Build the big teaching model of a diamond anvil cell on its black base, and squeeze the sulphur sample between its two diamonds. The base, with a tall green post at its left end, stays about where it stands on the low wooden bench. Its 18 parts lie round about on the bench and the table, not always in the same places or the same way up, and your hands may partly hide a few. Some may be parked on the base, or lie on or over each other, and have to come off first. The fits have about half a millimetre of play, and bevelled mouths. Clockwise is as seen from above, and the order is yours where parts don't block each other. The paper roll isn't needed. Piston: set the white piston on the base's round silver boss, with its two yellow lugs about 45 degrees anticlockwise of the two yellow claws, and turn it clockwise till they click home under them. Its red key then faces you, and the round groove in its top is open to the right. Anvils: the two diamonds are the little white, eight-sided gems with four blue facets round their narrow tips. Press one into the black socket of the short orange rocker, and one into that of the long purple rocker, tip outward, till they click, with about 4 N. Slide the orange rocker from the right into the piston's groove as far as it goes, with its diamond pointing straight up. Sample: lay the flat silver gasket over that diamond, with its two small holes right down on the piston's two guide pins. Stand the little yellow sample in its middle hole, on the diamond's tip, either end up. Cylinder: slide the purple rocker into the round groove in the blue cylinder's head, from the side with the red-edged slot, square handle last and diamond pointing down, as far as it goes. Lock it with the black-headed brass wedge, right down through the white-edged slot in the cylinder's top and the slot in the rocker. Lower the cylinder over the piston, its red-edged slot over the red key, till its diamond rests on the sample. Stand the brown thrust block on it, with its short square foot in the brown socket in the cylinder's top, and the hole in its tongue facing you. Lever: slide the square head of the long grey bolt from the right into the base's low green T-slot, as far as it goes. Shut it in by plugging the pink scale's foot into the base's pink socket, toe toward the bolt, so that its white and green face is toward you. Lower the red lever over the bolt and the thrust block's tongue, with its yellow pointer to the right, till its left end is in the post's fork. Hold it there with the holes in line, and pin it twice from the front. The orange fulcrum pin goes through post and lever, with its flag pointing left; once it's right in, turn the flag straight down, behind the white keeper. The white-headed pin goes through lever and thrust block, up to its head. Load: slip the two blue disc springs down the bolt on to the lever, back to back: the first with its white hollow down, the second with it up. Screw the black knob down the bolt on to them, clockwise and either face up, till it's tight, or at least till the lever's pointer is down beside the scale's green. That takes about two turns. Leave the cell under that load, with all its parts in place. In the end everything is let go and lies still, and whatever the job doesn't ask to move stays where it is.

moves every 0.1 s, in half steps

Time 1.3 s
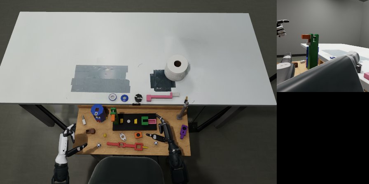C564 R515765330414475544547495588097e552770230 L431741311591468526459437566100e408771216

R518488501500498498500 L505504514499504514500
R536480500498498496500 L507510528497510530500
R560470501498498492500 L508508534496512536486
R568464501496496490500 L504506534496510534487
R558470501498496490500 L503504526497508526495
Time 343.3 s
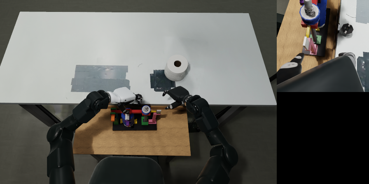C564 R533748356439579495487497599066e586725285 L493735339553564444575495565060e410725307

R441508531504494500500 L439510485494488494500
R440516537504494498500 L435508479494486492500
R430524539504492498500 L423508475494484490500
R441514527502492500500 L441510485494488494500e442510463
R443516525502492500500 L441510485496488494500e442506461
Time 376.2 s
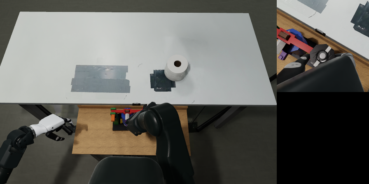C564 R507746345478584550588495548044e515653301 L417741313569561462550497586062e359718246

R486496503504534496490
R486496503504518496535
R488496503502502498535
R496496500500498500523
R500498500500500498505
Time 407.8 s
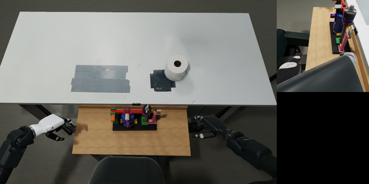C564 R563737316417556503503499600070e614666254 L417741313569561462550497586063e359718246

hold
hold
hold
hold
hold
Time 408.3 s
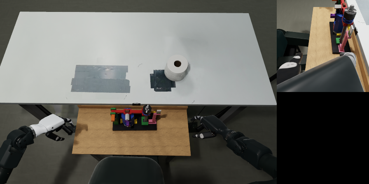C564 R563737316417556503503499600070e614666254 L417741313569561462550497586063e359718246

hold
hold
hold
hold
hold
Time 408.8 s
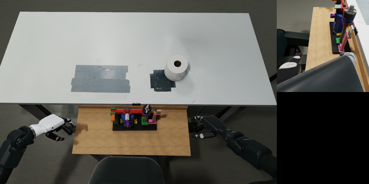C564 R563737316417556503503499600070e614666254 L417741313569561462550497586063e359718246

done
